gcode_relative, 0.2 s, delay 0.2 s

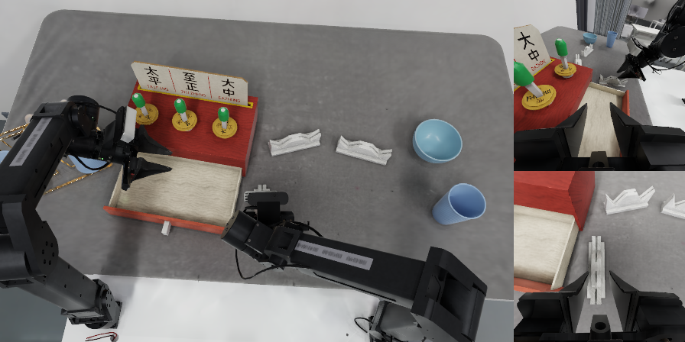R 223 -37 63, 56 3 -83, 7 -100 1, 36. L 308 187 159, 5 -86 -51, -97 -16 17, 38. Camera -1 -8 876, 38 0 -92, 5 -100 2

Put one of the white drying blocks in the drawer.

T1 G91 G1 X4.0 Y0.0 Z-5.9 A0.0 B0.0 C0.0 S37.5
T2 G91 G1 X0.0 Y0.0 Z0.0 A0.0 B0.0 C0.0 S39.1
